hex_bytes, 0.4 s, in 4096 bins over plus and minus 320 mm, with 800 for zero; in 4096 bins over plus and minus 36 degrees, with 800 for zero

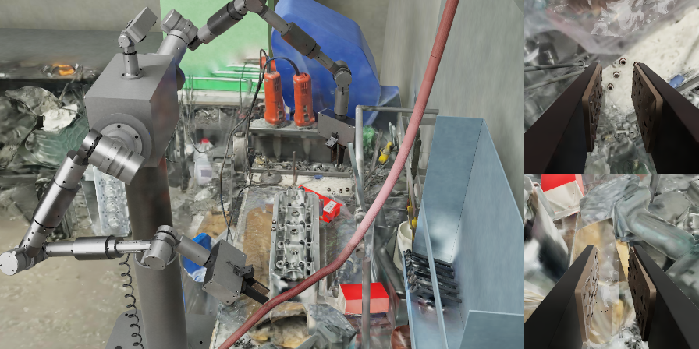R 1 1144 1128, 78 62 -6, -10 2 -99, 19. L 254 1137 1755, 0 100 -1, -73 1 68, 19. Camera 1301, 0 56 83, 100 0 0

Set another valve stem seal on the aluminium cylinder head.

800800800800800800C027747F69837EF7EB910C2B
